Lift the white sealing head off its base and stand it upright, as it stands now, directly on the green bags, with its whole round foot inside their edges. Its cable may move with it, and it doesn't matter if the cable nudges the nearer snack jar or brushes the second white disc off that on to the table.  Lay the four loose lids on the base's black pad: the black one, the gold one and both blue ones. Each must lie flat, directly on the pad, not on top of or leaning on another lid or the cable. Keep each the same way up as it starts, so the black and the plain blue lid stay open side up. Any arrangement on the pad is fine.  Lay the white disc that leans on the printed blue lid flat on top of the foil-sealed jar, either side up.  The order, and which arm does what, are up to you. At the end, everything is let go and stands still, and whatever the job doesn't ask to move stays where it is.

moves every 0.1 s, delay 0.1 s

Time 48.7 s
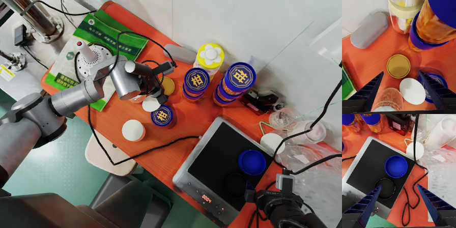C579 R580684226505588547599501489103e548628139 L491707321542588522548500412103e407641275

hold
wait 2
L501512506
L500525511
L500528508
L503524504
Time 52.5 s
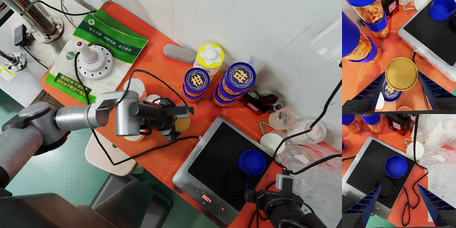C579 R580684226505588547599501489103e548628139 L509697281557582505512498401090e407647270

L518499476500507498490
L522500469500509497490
L513500483501505498490
L512500483501505499490
L518500476500507498490
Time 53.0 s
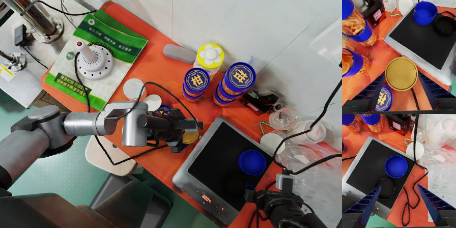C579 R580684226505588547599501489103e548628139 L517697270560580499501498400090e413648267

L522500469500509497490
L512501483500505499490
L512500483501505499490e510495503
L518500477501507498490e513494503
L521500470500509497490
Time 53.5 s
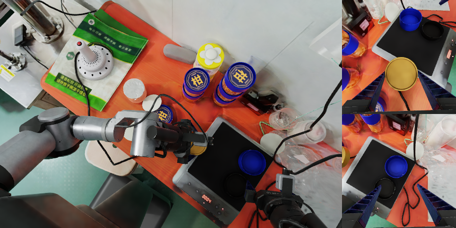C579 R580684226505588547599501489103e548628139 L526696258563578492489498401090e419647266

L512500483500505498490
L512501483501504499490
L518502476501506498490e517492501
L519501473500508498490e518490502
L514505480501506499490
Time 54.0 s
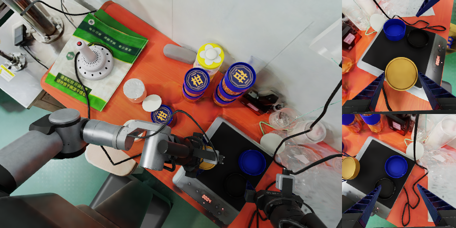C579 R580684226505588547599501489103e548628139 L535697246564575485478499402090e426645265

L515508479501505498490
L510511484500503499490
L505512492e507493503
L502511497e505491507
L501508499
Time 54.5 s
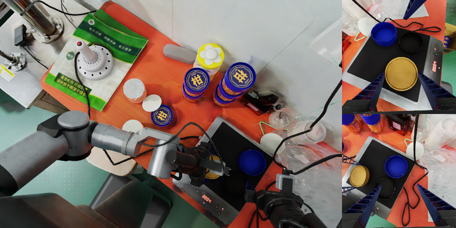C579 R580684226505588547599501489103e548628139 L540701238565574481473499404090e432644263

L500505499501501500515
L500501499500501500515
L500500500500500500512
hold
hold
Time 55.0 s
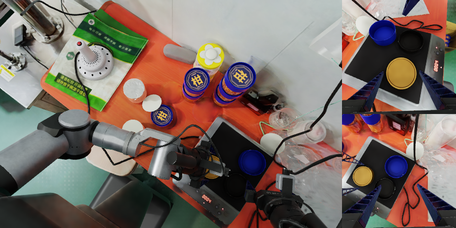C579 R580684226505588547599501489103e548628139 L540703237565574481472500404103e432643264

hold
hold
L495490501
L490481503
L486466507e490486522
L483457509e488481527
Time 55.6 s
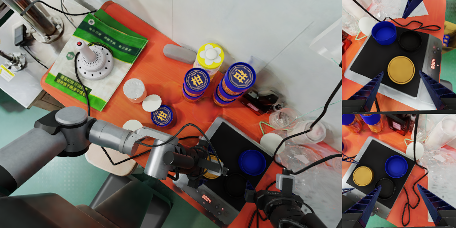C579 R580684226505588547599501489103e548628139 L537697238564574481473500404103e430641267

L484453511
L484453511
L488460511
L492469508
L496484504
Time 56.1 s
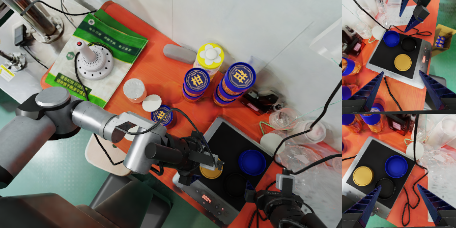C579 R580684226505588547599501489103e548628139 L529677244564574481472500404103e425633277

L499493502
hold
hold
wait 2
L493503508500501502500
L485506515499501504500
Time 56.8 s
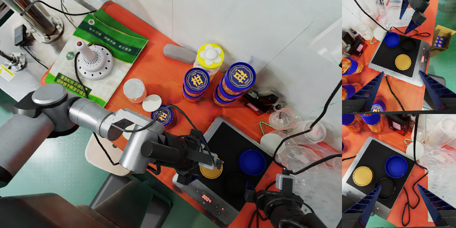C579 R580684226505588547599501489103e548628139 L527674245564574481472500404103e424631279

L480508522499500505500
L477510524499500506500
L479510522500500506500
L479509522499500506500
L477510523499501506500
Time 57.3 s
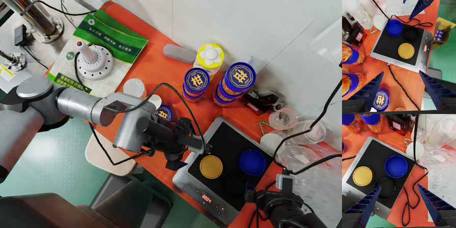C579 R580684226505588547599501489103e548628139 L517678255556580479470495405103e417629283

L475511527499500506500
L483508517499500504500
L483508518499500505500
L478510521499501506500
L475511528499500507500
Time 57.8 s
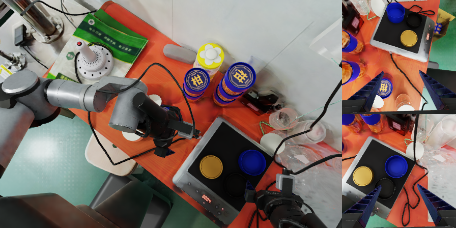C579 R580684226505588547599501489103e548628139 L506682265548584476469491405103e410626286

L482508518499500505500
L484508519500499504500
L480510522499500505500
L476513528499500507500
L484509520499500505500
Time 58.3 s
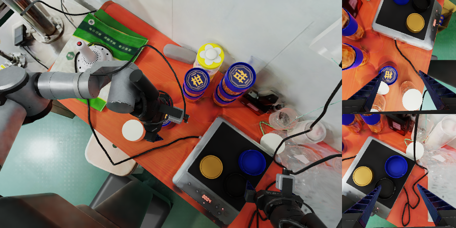C579 R580684226505588547599501489103e548628139 L495687276539588474469486406103e406624288

L487508521499500505500
L485510525499501506500
L482513530499500506500
L488510520499500504500
L489511520499500505500
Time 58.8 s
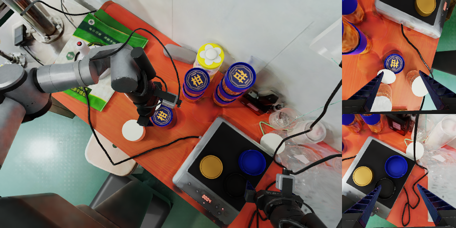C579 R580684226505588547599501489103e548628139 L487692289530591473470482406103e407622288

L488513525499501506500
L485516530499500507500
L490511520499499505500
L492511515499499504500
L492513514499501503500
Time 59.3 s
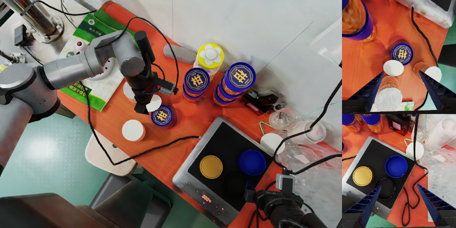C579 R580684226505588547599501489103e548628139 L481698300522593471471478407103e414621288

L491513514499500503500
L493511512500499503500
L496508508
L497507505500500502500
L497508504
